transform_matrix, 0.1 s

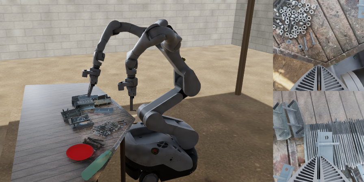R 571 -177 103, 30 0 -95, -5 -100 -1, 2. L 317 181 96, 0 0 -100, -32 -95 0, 6. Base. Camera 840 1793 854, -31 -89 -34, -94 33 0
right matrix: 0.953 -0.051 0.297 0.571 -0.052 -0.999 -0.002 -0.177 0.297 -0.014 -0.955 0.103; gripper: 0.002
left matrix: 0.946 -0.323 -0.002 0.317 -0.323 -0.946 0.000 0.181 -0.002 0.000 -1.000 0.096; gripper: 0.006
base: 0.000 0.000 0.000

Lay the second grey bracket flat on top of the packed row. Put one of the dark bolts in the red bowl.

right matrix: 0.956 -0.052 0.287 0.599 -0.051 -0.999 -0.011 -0.203 0.287 -0.004 -0.958 0.097; gripper: 0.000
left matrix: 0.946 -0.324 -0.002 0.317 -0.324 -0.946 0.002 0.181 -0.003 -0.001 -1.000 0.096; gripper: 0.000
